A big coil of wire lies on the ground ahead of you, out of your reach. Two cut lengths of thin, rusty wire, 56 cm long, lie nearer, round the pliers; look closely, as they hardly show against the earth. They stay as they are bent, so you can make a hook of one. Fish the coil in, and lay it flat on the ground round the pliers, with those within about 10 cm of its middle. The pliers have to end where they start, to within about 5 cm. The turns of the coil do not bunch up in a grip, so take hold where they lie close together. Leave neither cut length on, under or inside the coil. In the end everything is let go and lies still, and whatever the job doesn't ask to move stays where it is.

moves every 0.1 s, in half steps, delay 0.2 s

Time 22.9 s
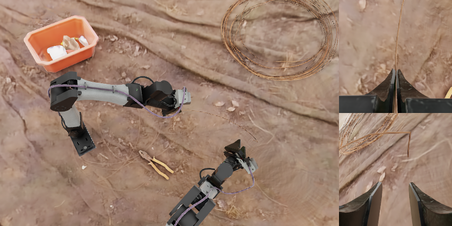C569 R578804333569504572558556441036 L513785364581558502502501400001

R498486391497512501500 L515516542501484498500
R513490405497514501500 L516516540501484498500
R517488403498514499500 L524522557500478496500
R511492401496512502500 L532524571501470494500
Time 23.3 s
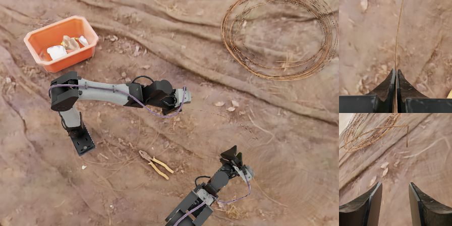C569 R574799324568503573559557443036 L514785365582558503503501400001

R503496387493510503500 L540526588501462491500
R510498406493512503500 L534518575501466494500
R509494407496512502500 L538506577502466489500
R504500404495510504500 L546494582503464483500
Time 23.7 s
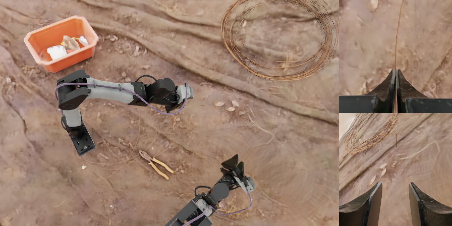C569 R573794313569501572559557443036 L517792372581558510512500401001

R499502390492510505500 L555494594504460481500
R508504406494512506500 L543496580504464486500
R506500410495510504500 L541500579503464488500
R498504407494508506500 L541498583502462485500
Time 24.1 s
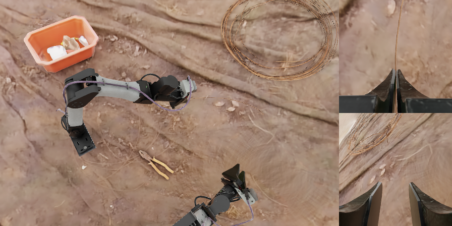C569 R572789304569501572560557443036 L521794380581555519522500403001

R494508391492510509500 L548502595503458483500
R502512408493512508500 L535502582503464488500
R499512413492510509500 L535504582503462488500
R494524410492508514500 L538502584504462486500
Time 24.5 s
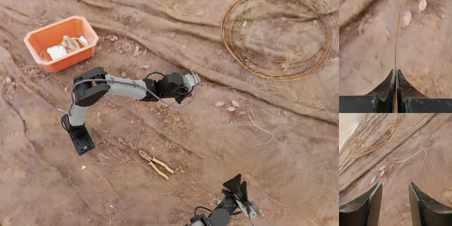C569 R571781291570497572561556443036 L527797391580552531536499407001

R492524394491508515500 L545504595503458483500
R498528410491510515500 L530506581503464488500
R499542443491508518500 L527510587503460488500
R498560468489508522500 L531510591503458488500
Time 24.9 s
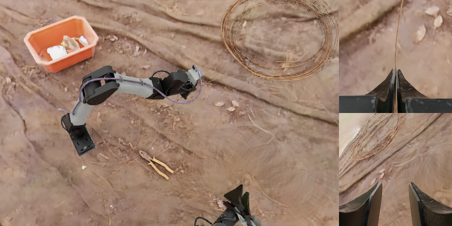C569 R570775280570494572563554444036 L532800400577549541548498412001

R500570472490510524500 L540510599502456485500
R502568473491510523500 L537518604502454485500
R503562472490512520500 L531522608504452486500
R503560472491512518500 L530522605503452488500
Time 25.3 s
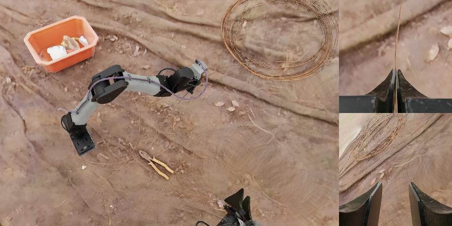C569 R570773278569494572563554444036 L537802408574546550558497418001

R504554474492512516500 L525534594499456495500
R508536479494510510500 L515544584497460501500
R512520484497508505500 L502556569492464509500
R512512488498508503500 L489558552492470514500
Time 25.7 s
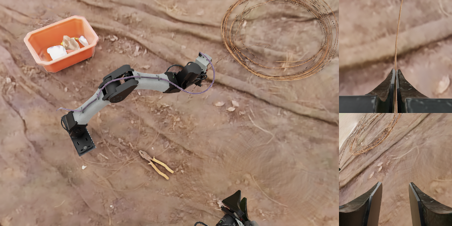C569 R568779277569501572559556443036 L545805423566539564571493430001

R509508494 L480564537490476520500
R504508498 L474562524489480522500
R503506499 L474558519491484523500
R500506500 L472558518491486523500
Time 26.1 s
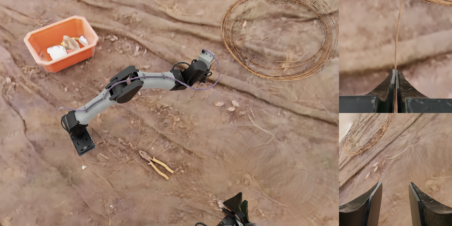C569 R569780275571502570557557440036 L548810428561542568577492436001

R499504502 L472556518492486521500
L472554518493486519500
L472552518493486519500
L474550519493486519500
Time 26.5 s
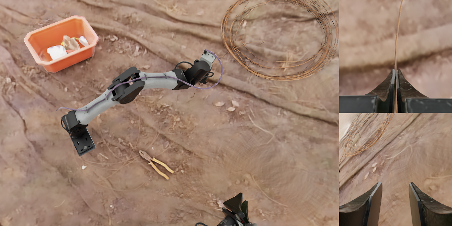C569 R570781275572503569556557439036 L548814428557548567578495437001

L475544518494486517500
L472540518496488514500
L471534517497488512500
L474532517498488511500
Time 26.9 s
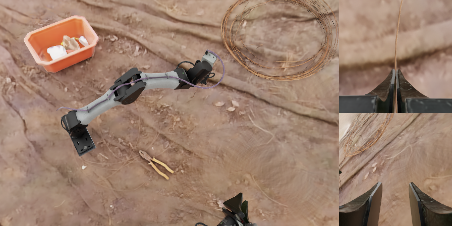C569 R570781275572503569556557439036 L548817429555551566578497438001

L474532517498488511500
L474532517498488511500
L477528514498488508500
L483518513499492506500
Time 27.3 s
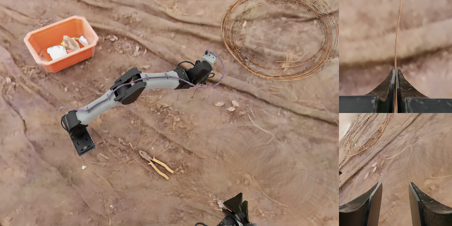C569 R570781275572503569556557439036 L548818429554553566579497438001

L493504508501494503500
L498498503
hold
hold
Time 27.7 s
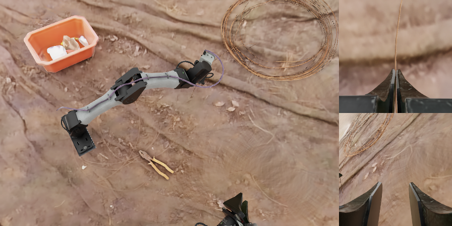C569 R570781275572503569556557439036 L545822431549555568581500442001

L502500497
L502500497
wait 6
L495504490
L485510482
L469512467
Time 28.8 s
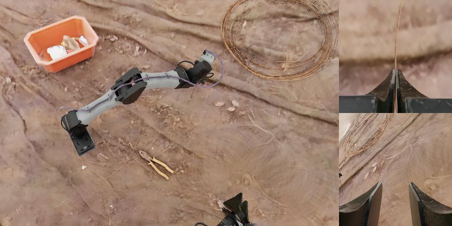C569 R570781275572503569556557439036 L544821431548555568582500443001

L458498458500498500500
L460458450501498494500
L467436443503498490500
L468434441503498488500
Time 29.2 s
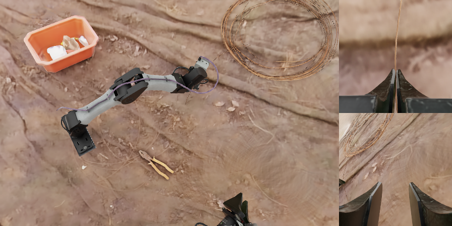C569 R570781275572503569556557439036 L536832427543560568583504444001

L469432444505498484500
L465432446505496484500
L459432445505494484500
L476436459507496485500
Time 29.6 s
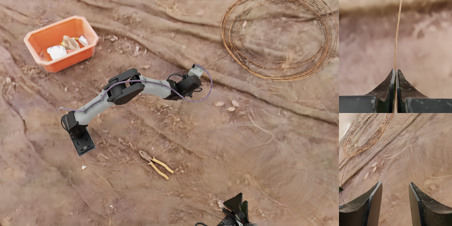C569 R570781275572503569556557439036 L527831417542561567582505444001

L472440457506496487500
L468446453504496486500
L464450455503496488500
L461450448503496490500
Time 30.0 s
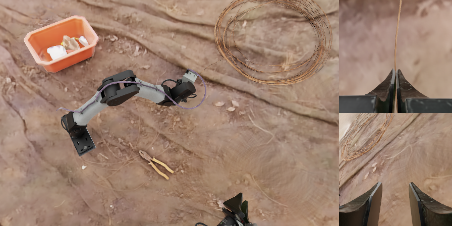C569 R570781275572503569556557439036 L522829410542560568583505445001

L459452445503496490500
L454454444503494490500
L449456441502494492500
L446458439501494491500
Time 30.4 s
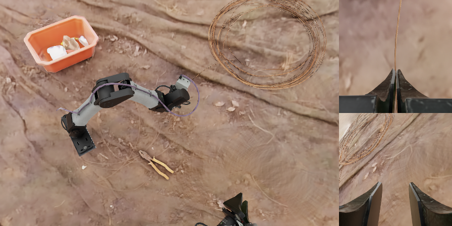C569 R570781275572503569556557439036 L513827401541560569584505446001

L445462443501494491500
L442464441501494494500
L440466440501494494500
L441470443500494496500
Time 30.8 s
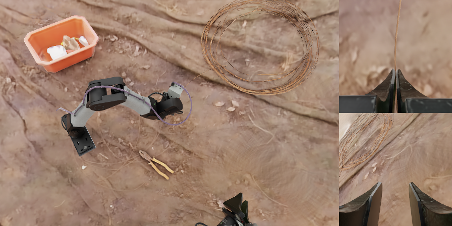C569 R570781275572503569556557439036 L505825392540560569585504447001

L434472439499494497500
L429474440500494500500
L427478444501494503500
L420482442501492503500
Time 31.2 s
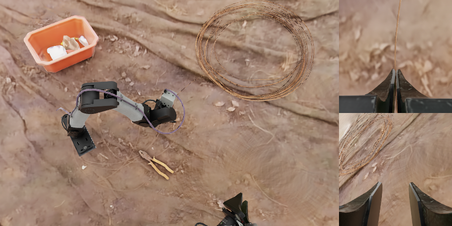C569 R570781275572503569556557439036 L498823382541559570585502448001

L418484443501492503500
L417486447501492505500
L413486447501492505500
L410488448500490507500
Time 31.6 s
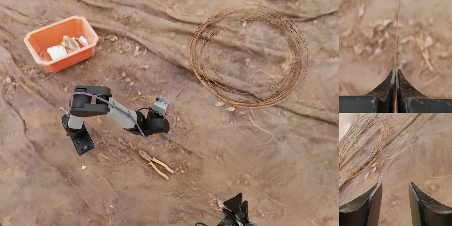C569 R570781275572503569556557439036 L490822372542559570586500449001

L409488454502492508500
L404490454502492508500
L401490454504490509500
L404490458504490509500
